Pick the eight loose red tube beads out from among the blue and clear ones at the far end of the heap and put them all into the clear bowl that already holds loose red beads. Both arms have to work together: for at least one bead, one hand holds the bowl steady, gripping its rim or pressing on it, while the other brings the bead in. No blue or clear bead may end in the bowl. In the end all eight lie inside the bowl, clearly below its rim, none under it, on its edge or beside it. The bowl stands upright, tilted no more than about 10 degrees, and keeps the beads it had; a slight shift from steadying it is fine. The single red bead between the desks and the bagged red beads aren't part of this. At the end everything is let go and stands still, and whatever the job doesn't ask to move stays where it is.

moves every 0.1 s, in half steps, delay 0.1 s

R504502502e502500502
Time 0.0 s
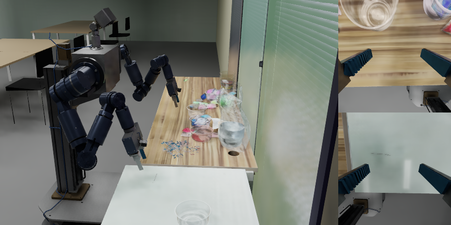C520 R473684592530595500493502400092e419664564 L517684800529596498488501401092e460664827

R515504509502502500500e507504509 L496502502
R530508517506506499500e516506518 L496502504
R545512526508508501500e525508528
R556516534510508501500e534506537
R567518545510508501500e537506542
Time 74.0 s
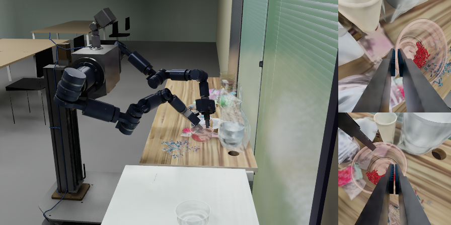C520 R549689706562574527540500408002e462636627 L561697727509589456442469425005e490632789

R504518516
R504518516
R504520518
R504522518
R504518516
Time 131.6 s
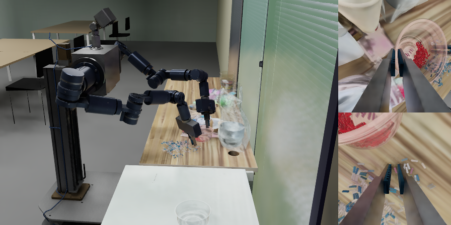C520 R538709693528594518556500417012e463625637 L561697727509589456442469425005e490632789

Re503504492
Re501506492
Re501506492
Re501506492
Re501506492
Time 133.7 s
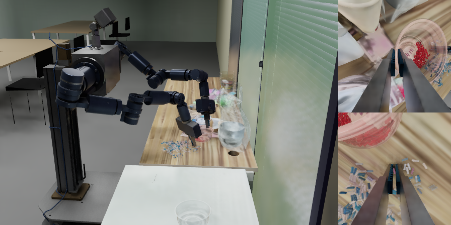C520 R538710693528594519556500417004e463625636 L561697727509589456442469425005e490632789

R500490500
R495482507e510494483
R491478511
R497486506
hold
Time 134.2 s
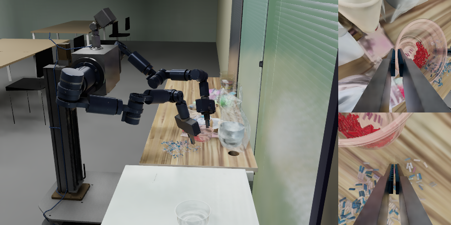C520 R537707695528594518556500417003e465624634 L561697727509589456442469425005e490632789

hold
hold
hold
R500488498504502496500
R500478496505502493500
R501474494503502492500
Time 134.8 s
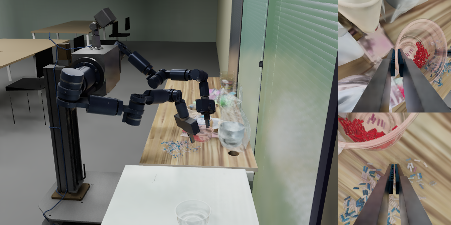C520 R536704695530593520555500416003e466624629 L561697727509589456442469425005e490632789

R504474496503504492500
R506474499503504492500e499522474
R506474501505504491500e494530483
R507476505505504491500
R507478507503504492500
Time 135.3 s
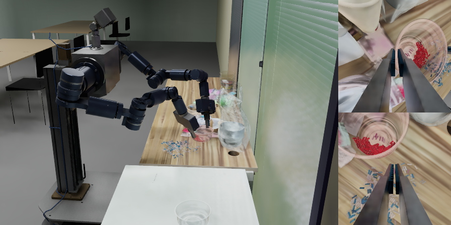C520 R538697695539589522551499414003e467627622 L561697727509589456442469425005e490632789

R509478509503504492500
R509478513505504491500e489524507
R512482517505504491500e485530514
R512486519505504493500
R512490519505502493500
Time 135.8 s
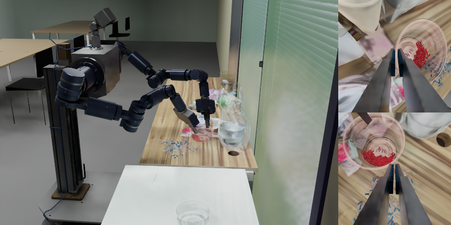C520 R541692698546586524548499412003e466630622 L561697727509589456442469425005e490632789

R514490521503504492500
R514494523503504492500e484516524
R513498525505502491500e482520524
R510504523505504491500
R512506521503504492500
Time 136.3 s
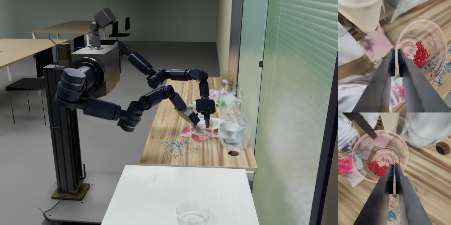C520 R545690704553581526545499411003e463633627 L561697727509589456442469425005e490632789

R514508523505504491500
R512510521505504491500
R510514519503504494500
R512516519505504493500
R510518517503502494500
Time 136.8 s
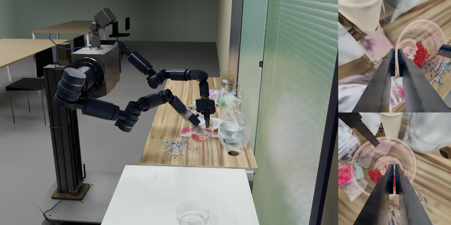C520 R549693710561575527541500409003e460634633 L561697727509589456442469425005e490632789

R508520515
R508520515
R508520515
R505522514
R505522512
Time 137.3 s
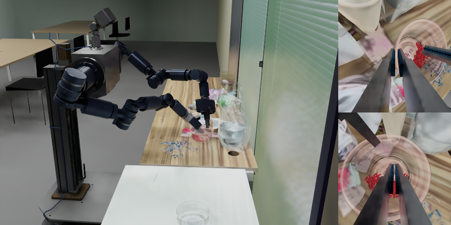C520 R551698713562574527540499408003e457634640 L561697727509589456442469425005e490632789

R503512508500500500509
R499502506502500500509
hold
hold
hold
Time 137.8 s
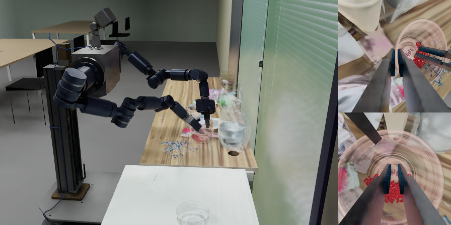C520 R551701714562573527540500409012e455634643 L561697727509589456442469425005e490632789

hold
R495492492
R491482487
R494482481
R492482483
R490482483
